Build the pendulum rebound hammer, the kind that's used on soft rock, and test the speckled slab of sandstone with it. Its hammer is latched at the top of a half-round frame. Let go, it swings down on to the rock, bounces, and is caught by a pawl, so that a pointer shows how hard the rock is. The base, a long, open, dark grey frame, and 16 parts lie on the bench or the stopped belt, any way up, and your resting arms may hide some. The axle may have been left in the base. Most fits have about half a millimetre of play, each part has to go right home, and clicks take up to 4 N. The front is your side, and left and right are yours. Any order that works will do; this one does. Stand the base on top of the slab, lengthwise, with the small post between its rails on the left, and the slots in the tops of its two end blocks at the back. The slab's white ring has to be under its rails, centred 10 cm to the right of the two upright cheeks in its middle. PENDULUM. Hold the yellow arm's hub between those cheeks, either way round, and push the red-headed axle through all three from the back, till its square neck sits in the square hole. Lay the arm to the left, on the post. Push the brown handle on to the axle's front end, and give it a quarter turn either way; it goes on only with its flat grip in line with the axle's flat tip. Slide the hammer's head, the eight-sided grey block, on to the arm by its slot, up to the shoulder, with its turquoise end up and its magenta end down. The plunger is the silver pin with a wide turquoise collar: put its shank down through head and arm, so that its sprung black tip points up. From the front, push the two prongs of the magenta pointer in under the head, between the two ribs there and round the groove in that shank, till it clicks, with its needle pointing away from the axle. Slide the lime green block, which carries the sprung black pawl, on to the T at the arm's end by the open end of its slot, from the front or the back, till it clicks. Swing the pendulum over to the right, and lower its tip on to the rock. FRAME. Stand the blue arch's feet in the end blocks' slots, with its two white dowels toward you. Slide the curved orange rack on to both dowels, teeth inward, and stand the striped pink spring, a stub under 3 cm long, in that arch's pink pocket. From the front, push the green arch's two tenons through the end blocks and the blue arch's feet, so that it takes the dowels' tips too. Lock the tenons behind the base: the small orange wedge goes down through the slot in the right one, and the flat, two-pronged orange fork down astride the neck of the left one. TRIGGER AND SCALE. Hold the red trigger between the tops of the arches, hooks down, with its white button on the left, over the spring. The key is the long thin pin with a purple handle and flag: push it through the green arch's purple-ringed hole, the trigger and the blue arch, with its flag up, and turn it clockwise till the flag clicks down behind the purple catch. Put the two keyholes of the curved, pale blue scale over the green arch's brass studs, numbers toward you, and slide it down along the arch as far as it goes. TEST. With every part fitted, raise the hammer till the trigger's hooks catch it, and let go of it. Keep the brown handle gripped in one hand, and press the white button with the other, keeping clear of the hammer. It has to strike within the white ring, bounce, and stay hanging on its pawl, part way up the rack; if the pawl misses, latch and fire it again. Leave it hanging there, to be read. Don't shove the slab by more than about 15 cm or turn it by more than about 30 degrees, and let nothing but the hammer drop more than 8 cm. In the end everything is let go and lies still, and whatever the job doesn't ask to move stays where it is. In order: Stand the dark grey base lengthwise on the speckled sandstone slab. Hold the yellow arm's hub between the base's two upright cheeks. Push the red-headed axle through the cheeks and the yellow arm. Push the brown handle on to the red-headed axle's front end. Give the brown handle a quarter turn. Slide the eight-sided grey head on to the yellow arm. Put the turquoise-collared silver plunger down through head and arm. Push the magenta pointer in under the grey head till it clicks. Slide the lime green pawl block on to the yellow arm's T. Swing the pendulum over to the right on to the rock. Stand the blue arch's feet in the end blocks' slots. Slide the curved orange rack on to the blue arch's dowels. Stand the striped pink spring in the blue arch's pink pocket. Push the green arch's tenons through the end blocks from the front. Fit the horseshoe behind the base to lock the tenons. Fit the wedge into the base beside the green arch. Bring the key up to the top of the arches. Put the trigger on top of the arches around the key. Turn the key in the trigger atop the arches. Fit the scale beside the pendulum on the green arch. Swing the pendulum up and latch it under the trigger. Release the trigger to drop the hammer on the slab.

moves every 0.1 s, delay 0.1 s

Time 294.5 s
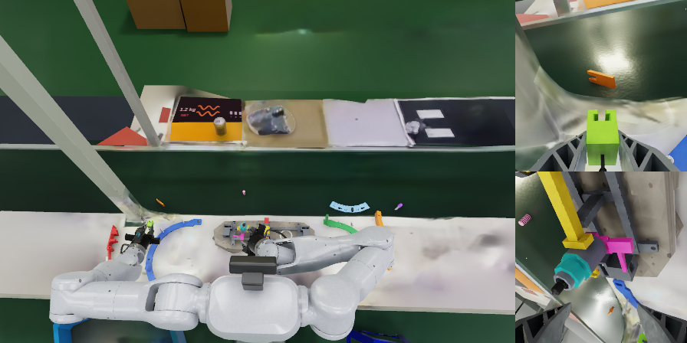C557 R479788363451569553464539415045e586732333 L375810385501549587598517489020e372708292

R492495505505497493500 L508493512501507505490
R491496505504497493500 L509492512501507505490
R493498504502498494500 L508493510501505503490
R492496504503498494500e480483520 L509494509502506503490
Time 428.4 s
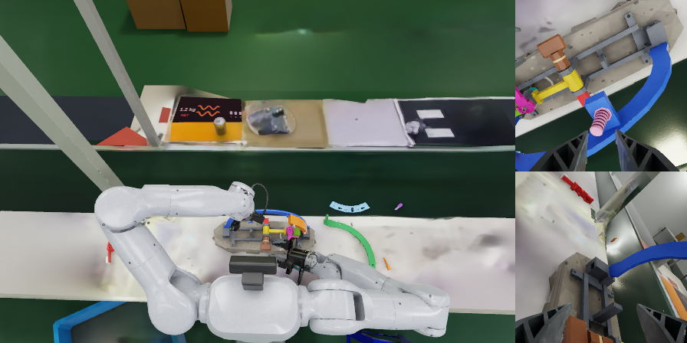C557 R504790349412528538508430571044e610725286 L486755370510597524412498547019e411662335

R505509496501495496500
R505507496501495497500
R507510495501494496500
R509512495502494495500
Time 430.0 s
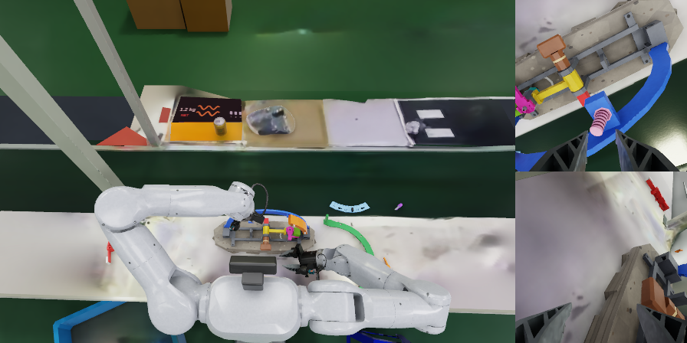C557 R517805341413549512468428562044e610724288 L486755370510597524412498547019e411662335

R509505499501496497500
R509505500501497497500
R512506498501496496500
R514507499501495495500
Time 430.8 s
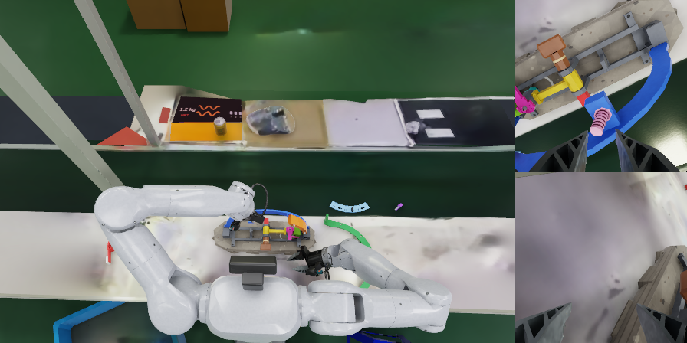C557 R526811340419558502452432555044e611723289 L486755370510597524412498547019e411662335

R513505499501496496500
R516506500501496495500
R516505500501496495500
R516505500501495495500
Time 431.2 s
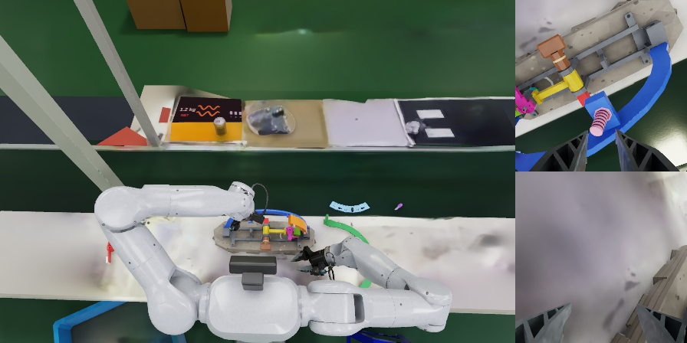C557 R531813339422563498445434551044e611723289 L486755370510597524412498547019e411662335

R514505500501495495500
R514504501501496496500
R514504501500496496500e501495505
R516504501500496495500e501495505
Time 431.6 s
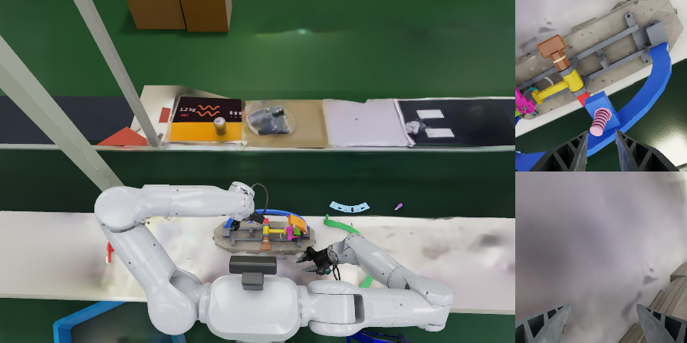C557 R536815338427568493438437547044e611722290 L486755370510597524412498547019e411662335

R517503502501496495500
R517503502501496495500
R516504501501496495500
R511502502501498497500
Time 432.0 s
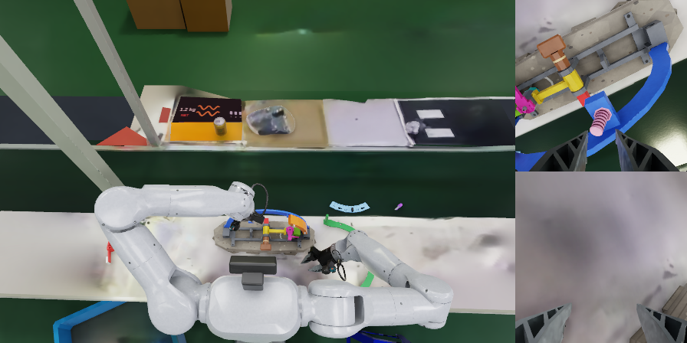C557 R542817339432572490431441543044e611721291 L486755370510597524412498547019e411662335

R512502501500498497500
R515502501500496496500
R517502502501496495500
R515502503501497495500
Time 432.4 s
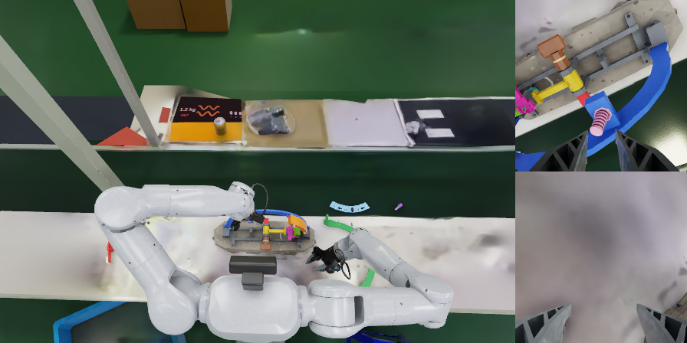C557 R547818339436576487427445539044e611721291 L486755370510597524412498547019e411662335

R516502502501496495500
R517502502501496495500
R514501502500497496500
R514500502500497497500
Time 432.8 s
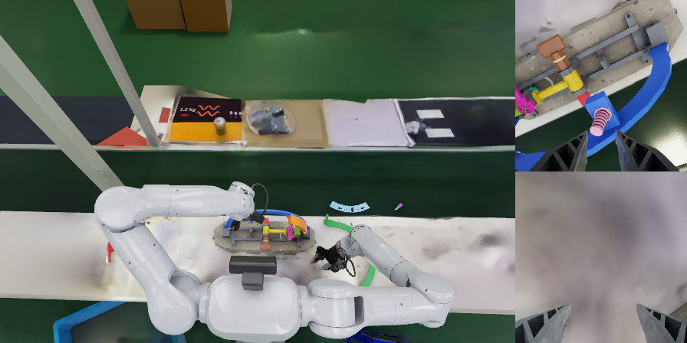C557 R553819339442580484421450535044e611720292 L486755370510597524412498547019e411662335

R514500503501497496500
R515500503501497496500e501494504
R516500502500497496500e501494505
R518500504500497495500
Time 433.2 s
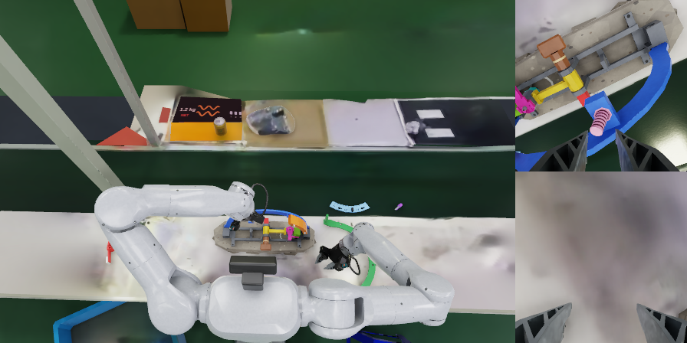C557 R559819340447583482417453531044e611719292 L486755370510597524412498547019e411662335

R517499504501497495500
R515500502501497495500
R516500502500497496500
R516499503500497496500
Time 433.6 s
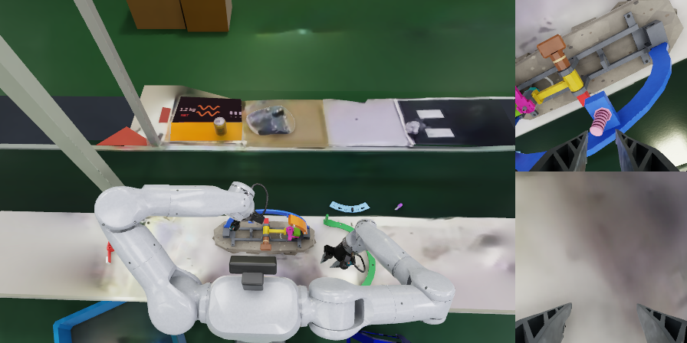C557 R564819340452586480413458528044e611718294 L486755370510597524412498547019e411662335

R518496506501497495500
R517495508502497495500
R518496507501497495500
R517496506501497496500
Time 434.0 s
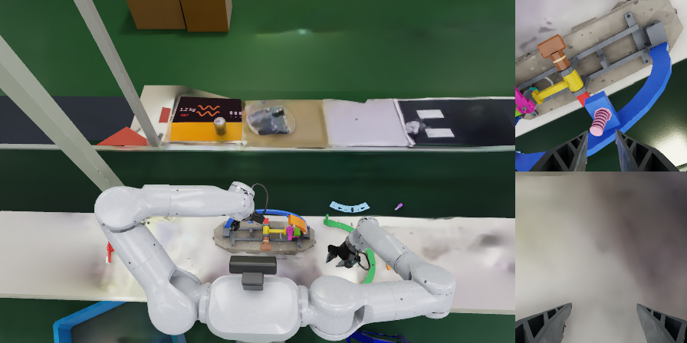C557 R571819341459589478410464524044e611713297 L486755370510597524412498547019e411662335

R516496509501496496500
R512496508501497497500
R512495508501497496500
R513496506501498496500
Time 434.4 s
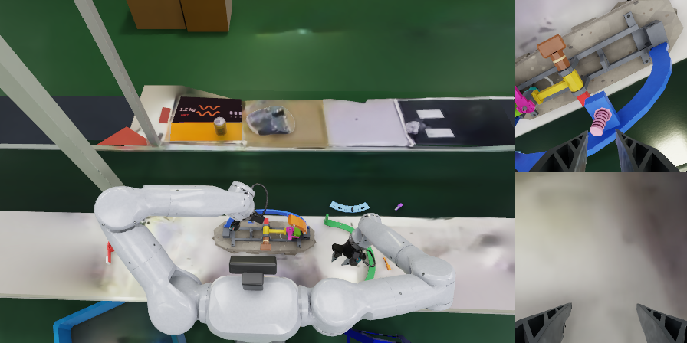C557 R576818343465591477407469520044e611709301 L486755370510597524412498547019e411662335

R515496506501497496500
R515496505501497496500
R515496506501497495500
R514496505500497496500
